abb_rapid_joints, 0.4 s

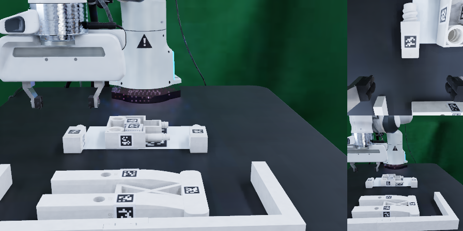R joints -12 13 -6 -153 8 167 22, 387 -141 99, 1 1 -100, 7 100 1, 78. Camera 1068 -26 277, -95 9 -29, 9 100 0
MoveAbsJ [-12.4,12.5,-6.2,-153.5,7.6,167.3,22.5], vmax, fine, tool0;
g_MoveTo 78.2;

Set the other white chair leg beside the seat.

MoveAbsJ [-10.0,9.7,-8.7,-154.1,4.2,164.4,26.5], vmax, fine, tool0;
g_MoveTo 79.4;
